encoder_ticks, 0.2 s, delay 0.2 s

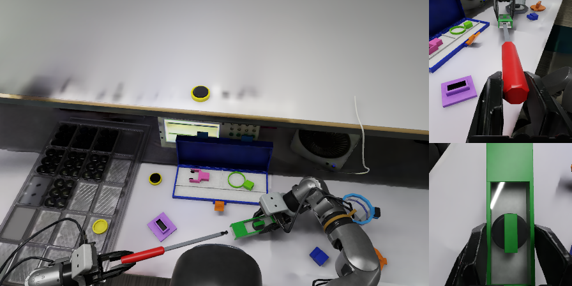R joints -64 -52 66 30 37 -17 84, 269 -88 55, -30 62 -73, 90 43 -1, 38. L joints 79 78 37 -13 -73 -40 -70, 129 207 130, 42 -87 -24, -90 -44 0, 18. Camera -23 10 820, 57 5 -82, 10 -99 1
1315,1457,2795,2384,2467,1860,3003,38,2946,2931,2474,1897,1220,1598,1248,18

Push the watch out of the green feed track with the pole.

1310,1459,2795,2368,2469,1880,2994,0,2946,2931,2474,1897,1220,1598,1248,0
